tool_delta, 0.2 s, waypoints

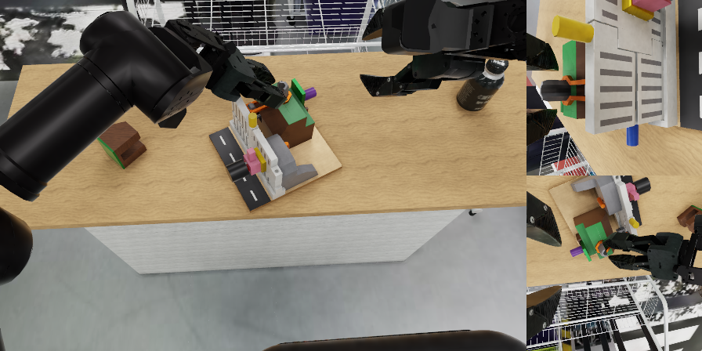R 148 431 409, -42 72 54, 3 -59 81, 50. L 27 594 482, 63 71 32, -45 0 89, 41. Camera 827, 0 89 45, 100 0 0

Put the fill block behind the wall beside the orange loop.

R500500500500500500501 L503501462496501492502
